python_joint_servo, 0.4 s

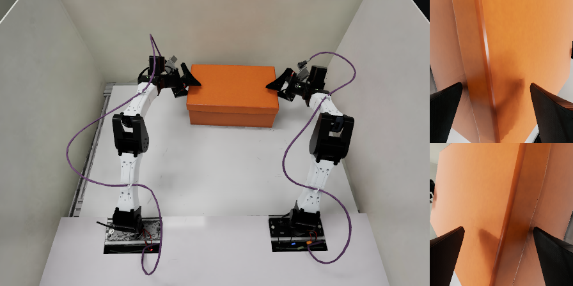R joints -10 127 100 -6 -48 28, 569 -271 151, 69 63 -35, 19 -63 -76, 85. L joints -9 143 134 -28 39 -35, 594 94 142, 50 -72 -48, -13 -62 78, 85. Camera -165 4 933, 51 -1 -86, -2 -100 0
right.servo_j([-0.183, 2.217, 1.747, -0.106, -0.839, 0.491])
right.gripper.move(0.085)
left.servo_j([-0.154, 2.496, 2.333, -0.497, 0.688, -0.606])
left.gripper.move(0.085)

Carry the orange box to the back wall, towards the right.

right.servo_j([-0.182, 2.325, 1.875, -0.180, -0.905, 0.506])
left.servo_j([-0.224, 2.517, 2.307, -0.344, 0.629, -0.676])
